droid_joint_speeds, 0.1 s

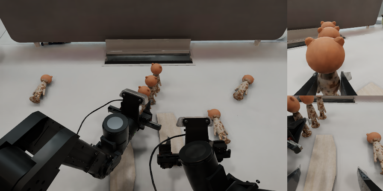R joints 41 96 39 23 31 20, 370 -105 81, 87 7 -49, 7 -100 -1, 86. L joints -32 138 68 67 -8 0, 521 7 62, 90 -42 -9, -42 -91 0, 31. Camera 71 8 603, 66 0 -75, 0 -100 0

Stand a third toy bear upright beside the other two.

[0.00, 0.00, 0.00, 0.00, 0.00, 0.00, 0.01, 0.00, 0.03, 0.00, 0.03, 0.00, 0.00, 1.00]
